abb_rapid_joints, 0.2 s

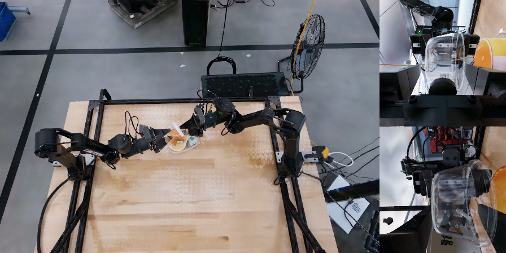R joints -32 114 50 64 -52 91, 135 3 175, -33 94 -1, 0 -1 -100, 52. L joints 15 98 22 78 -7 -90, 117 60 175, 36 -93 4, 1 -4 -100, 69. Camera -211 -28 996, 40 0 -91, -2 -100 -1
T_ROB_R: MoveAbsJ [-32.3,114.0,50.4,63.9,-52.4,91.0], vmax, fine, tool0;
T_ROB_R: g_MoveTo 52.2;
T_ROB_L: MoveAbsJ [14.7,97.9,22.4,77.5,-7.1,-89.9], vmax, fine, tool0;
T_ROB_L: g_MoveTo 69.3;

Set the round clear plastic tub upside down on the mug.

T_ROB_R: g_MoveTo 41.7;
T_ROB_L: MoveAbsJ [14.3,95.7,19.7,78.0,-7.5,-89.9], vmax, fine, tool0;
T_ROB_L: g_MoveTo 70.2;
